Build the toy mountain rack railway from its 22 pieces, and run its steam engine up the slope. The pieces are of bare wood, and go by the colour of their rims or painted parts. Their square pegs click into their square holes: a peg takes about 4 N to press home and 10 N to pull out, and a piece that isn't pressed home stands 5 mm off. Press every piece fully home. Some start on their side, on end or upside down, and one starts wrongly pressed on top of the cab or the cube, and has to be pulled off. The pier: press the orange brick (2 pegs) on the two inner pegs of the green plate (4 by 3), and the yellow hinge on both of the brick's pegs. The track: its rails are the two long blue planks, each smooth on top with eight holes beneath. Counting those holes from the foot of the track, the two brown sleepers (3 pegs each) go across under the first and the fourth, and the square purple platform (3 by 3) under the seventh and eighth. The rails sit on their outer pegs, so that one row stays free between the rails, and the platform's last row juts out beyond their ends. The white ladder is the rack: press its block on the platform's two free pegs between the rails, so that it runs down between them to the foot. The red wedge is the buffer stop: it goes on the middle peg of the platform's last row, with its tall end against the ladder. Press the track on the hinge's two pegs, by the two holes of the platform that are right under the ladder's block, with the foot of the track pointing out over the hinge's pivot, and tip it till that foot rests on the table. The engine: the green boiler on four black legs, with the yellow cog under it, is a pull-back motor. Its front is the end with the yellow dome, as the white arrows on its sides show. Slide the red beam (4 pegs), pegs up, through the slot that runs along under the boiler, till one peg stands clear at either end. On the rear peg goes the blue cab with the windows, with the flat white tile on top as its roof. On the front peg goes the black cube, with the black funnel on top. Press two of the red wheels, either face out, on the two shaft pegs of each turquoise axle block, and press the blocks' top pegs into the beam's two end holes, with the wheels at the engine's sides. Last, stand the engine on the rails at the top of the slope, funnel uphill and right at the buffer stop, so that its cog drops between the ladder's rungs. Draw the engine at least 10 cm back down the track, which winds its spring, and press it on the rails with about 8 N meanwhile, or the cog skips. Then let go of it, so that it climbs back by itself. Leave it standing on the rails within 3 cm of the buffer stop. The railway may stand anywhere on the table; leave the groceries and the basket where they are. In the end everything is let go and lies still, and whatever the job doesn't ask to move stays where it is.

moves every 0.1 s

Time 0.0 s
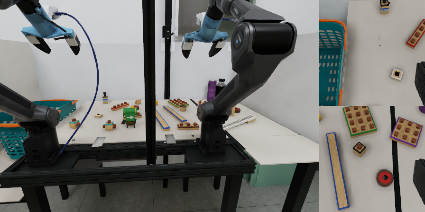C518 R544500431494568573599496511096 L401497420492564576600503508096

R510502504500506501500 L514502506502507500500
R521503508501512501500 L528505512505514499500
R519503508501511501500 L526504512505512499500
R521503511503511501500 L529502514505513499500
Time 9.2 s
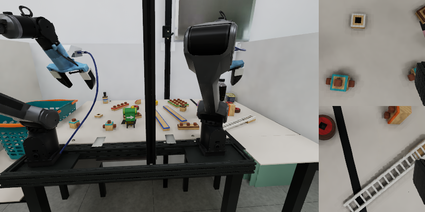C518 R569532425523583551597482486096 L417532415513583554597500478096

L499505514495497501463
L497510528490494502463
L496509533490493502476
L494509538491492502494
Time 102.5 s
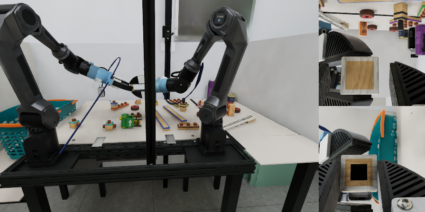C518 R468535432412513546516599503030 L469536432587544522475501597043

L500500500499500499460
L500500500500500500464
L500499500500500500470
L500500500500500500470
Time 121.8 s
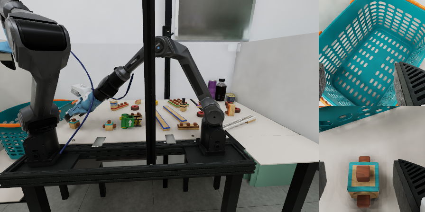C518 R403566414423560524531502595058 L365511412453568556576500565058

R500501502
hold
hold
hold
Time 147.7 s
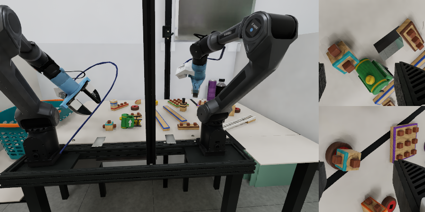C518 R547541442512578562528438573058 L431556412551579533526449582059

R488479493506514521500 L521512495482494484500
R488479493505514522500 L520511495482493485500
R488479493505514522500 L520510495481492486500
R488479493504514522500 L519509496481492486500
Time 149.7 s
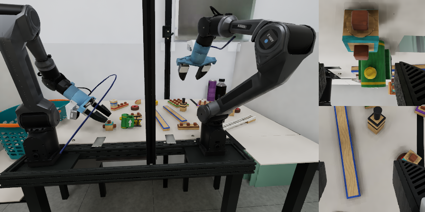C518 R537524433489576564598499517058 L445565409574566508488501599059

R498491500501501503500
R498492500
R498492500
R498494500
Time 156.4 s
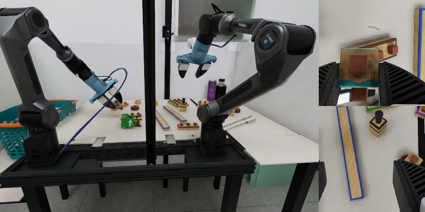C518 R536522433488575565599501517058 L448560442556577531577438516031

L510498533517516511490
L510498533517516510490
L510498534517515510490
L511498534518515511490
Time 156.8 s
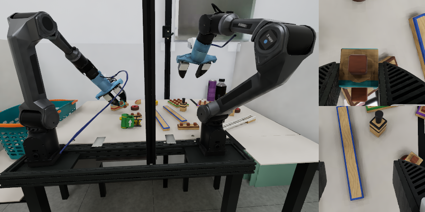C518 R536522433488575565599501517058 L452560452553578534584448488031

L511498535518515511490
L511499534518515511490
L510499534518515511490
L510499533518515512490
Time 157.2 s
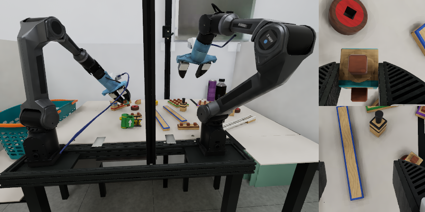C518 R536522433488575565599501517058 L455561462551577538585462464031

L510499533518515512490
L510499531518514512490
L509499530517514512490
L506499521512509509490
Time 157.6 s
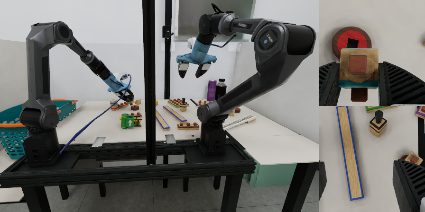C518 R536522433488575565599501517058 L458562470548577543581480445031

L506499519512509509490
L506500519513510509490
L505499517512509508490
L505500514509506505490
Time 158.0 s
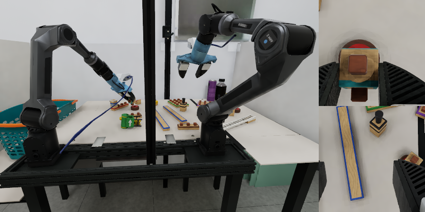C518 R536522433488575565599501517058 L459563474546576545575493434031

L505501512506502503490
L506502511504501502490
L506503511504500501490
L506503511504501501490
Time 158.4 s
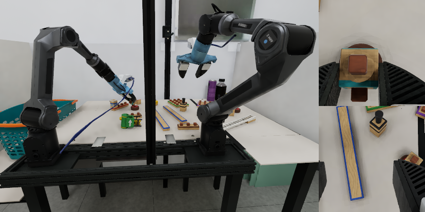C518 R536522433488575565599501517058 L460565476545577546574496433031

L506503511504501501490
L505500509503500500490
L504497507503499500490
L503497506
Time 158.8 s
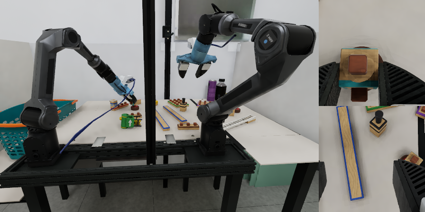C518 R536522433488575565599501517058 L461567477545576546573499431031

L502496506
L502497506
L502497506
L501497505
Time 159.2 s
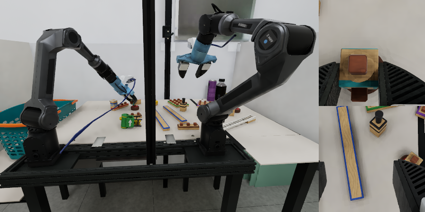C518 R536522433488575565599501517058 L462566478545576547573500431031

L501498503
L501498501
hold
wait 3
L501499500
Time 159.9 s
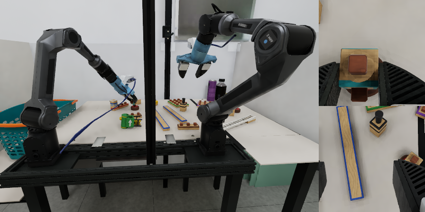C518 R536522433488575565599501517058 L462566478545576548573500432031

L502498500500499499490
L502499500
L501501500
L500502500
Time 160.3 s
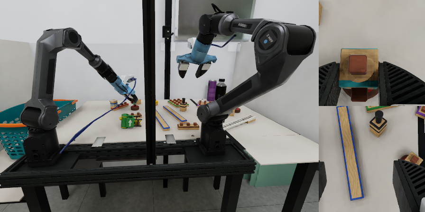C518 R536522433488575565599501517058 L463566479545575549574499433031

L500503500
L499505499
L499506499
L499506499
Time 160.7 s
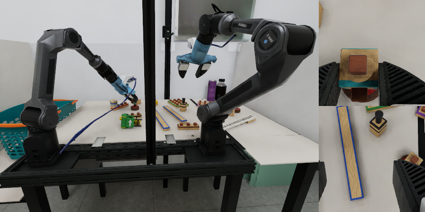C518 R536522433488575565599501517058 L463566479545574549574499433031

L499505498
L499505498
L499504498
L499504498
L499504498
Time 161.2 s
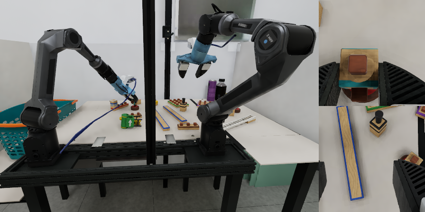C518 R536522433488575565599501517058 L463566479545575549574499433031

L499503498
L499502498
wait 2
L500497500
L500493501500499499490
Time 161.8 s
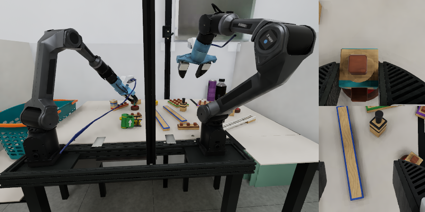C518 R536522433488575565599501517058 L463567479545575549574499433031

L496491501500500500490
L492489502
L495491502
L499493502
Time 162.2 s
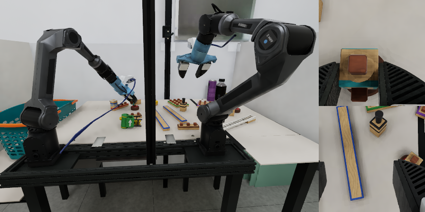C518 R536522433488575565599501517058 L461567478544576548574500432031

L502495502
L503496501
L502495502
L501495502
L501495502
L501496502
L501496502
L501496502
L501496502
L501496502
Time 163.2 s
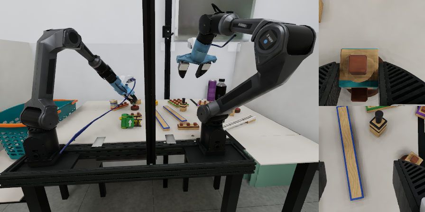C518 R536522433488575565599501517058 L462566479545575548574499433031

L501497501
L501498500
L500498500
hold
L501499498
L502499497
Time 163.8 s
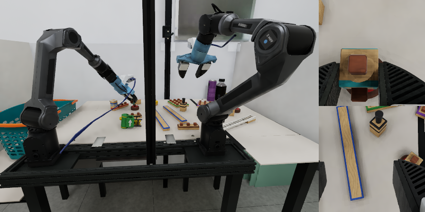C518 R536522433488575565599501517058 L462566479545575549574500433031

L502501497
L501504498
L499506498
L498507498
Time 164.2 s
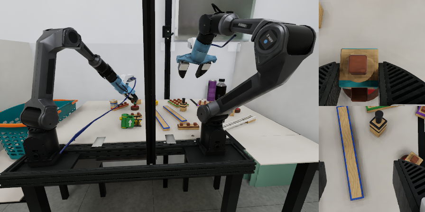C518 R536522433488575565599501517058 L463565479545574549574500432031

L498508498
L498509498
L498509498
L498509498
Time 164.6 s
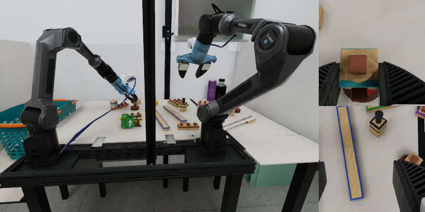C518 R536522433488575565599501517058 L463565479546574550574500432031

L498509498
L498509498
L498509497
L498509497
L498508498
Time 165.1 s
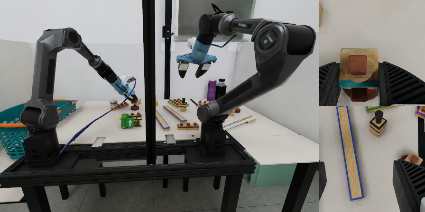C518 R536522433488575565599501517058 L462566479545574549574500433031

L499505499
L499502499
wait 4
L500501501
L500504501499501500490
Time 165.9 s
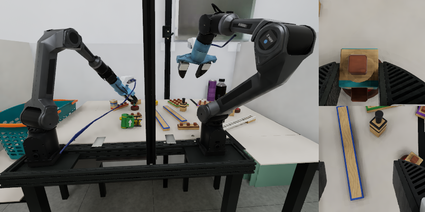C518 R536522433488575565599501517058 L462567478545575549574499432031

L499509499498501501490
L498515498
L498517495
L496522492497501501490
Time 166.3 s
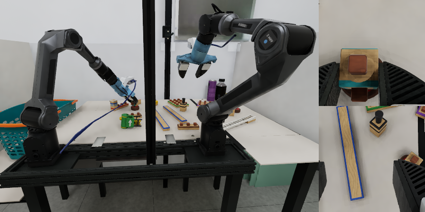C518 R536522433488575565599501517058 L463569478546574549573500432031

L497521492496501503490
L499519491496501505490
L497518492494500504490
L496517494492501504490
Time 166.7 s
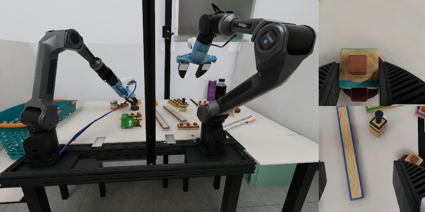C518 R536522433488575565599501517058 L462570478544575549574500433031

L496516494493501501490
L497516493494502499490
L498516492496502500490
L499515492497502501490
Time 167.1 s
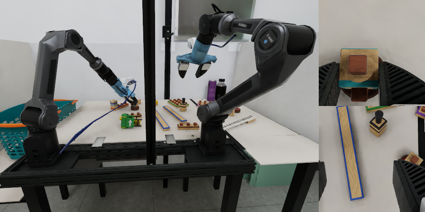C518 R536522433488575565599501517058 L462570478545576548573499432031

L499515492497501502490
L498515492497501502490
L499505497499500500490
L500495501501499499490
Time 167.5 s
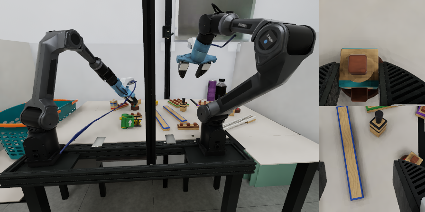C518 R536522433488575565599501517058 L462570478545575548573500432031

L500496501
L500498500
L500498500
L499498500
L500498500
L500498500
L500498500
L500498500
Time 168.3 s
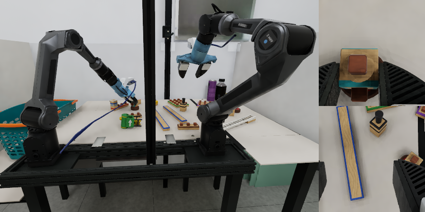C518 R536522433488575565599501517058 L462570478545575548573500432031

hold
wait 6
L499505498499501501490
L498511496497501502490
L495518492497501501490
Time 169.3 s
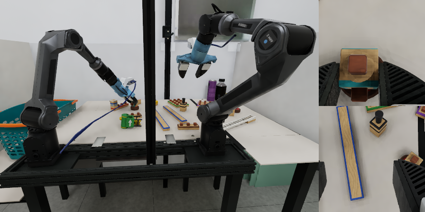C518 R536522433488575565599501517058 L462569478545575548574500432031

L494525489497501500490
L496523489497502503490
L500522489496501507490
L498521492492500506490
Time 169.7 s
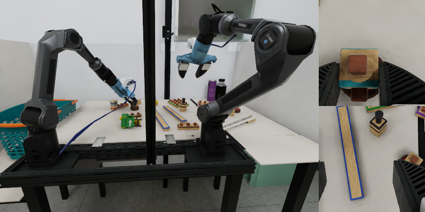C518 R536522433488575565599501517058 L462570478544575550574501433031

L497521494490501505490
L495520493491502501490
L495519493493502497490
L497520490495503499490
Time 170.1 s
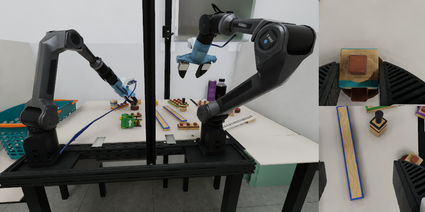C518 R536522433488575565599501517058 L462569479544576547574499432031

L498520489497502502490
L499520489496501503490
L497520490496501503490
L499508495498501501490
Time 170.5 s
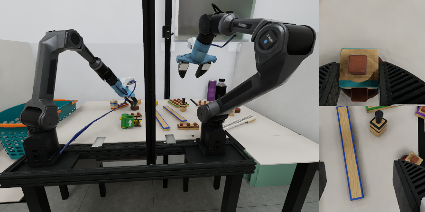C518 R536522433488575565599501517058 L462570479544576548574500432031

L501495501501500499490
L501497500
hold
hold
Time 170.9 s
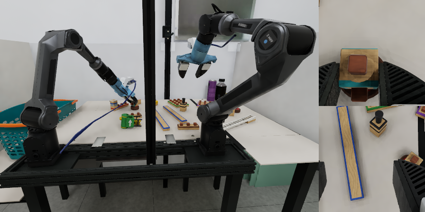C518 R536522433488575565599501517058 L462569479545575548574499433031

hold
hold
L498507498499501501490
L496513496497500501490
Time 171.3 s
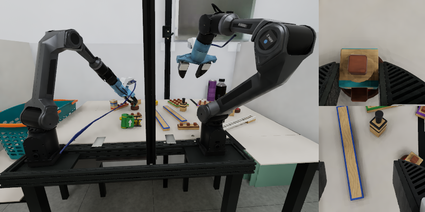C518 R536522433488575565599501517058 L462569478545575548574499432031

L495520492
L493527488497501499490
L496526488497501503490
L499524489496501508490
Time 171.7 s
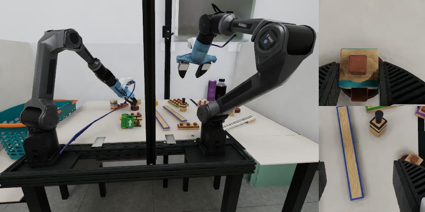C518 R536522433488575565599501517058 L462570478547573550573500432031

L497523492491500508490
L496523493487501506490
L494523493488502501490
L493522492491502496490
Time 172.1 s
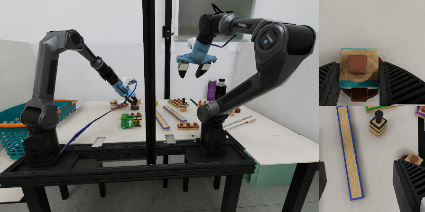C518 R536522433488575565599501517058 L462569479544577547574499432031

L495523489495502498490
L497523488497501502490
L498523488497501504490
L496523489496500504490
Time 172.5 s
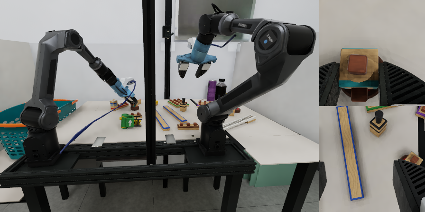C518 R536522433488575565599501517058 L462570478545575548573499432031

L498509496498500502490
L501495502501500500490
L500497501
L500499501
